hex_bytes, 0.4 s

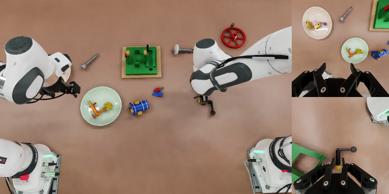R 261 1019 332, 17 93 -33, -7 -33 -94, 32. L -346 844 297, 0 100 -6, 100 0 4, 88. Camera 1039, -2 94 33, 100 2 0

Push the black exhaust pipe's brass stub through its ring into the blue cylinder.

8068077DF7FB7F781BFFF800800800800800800010
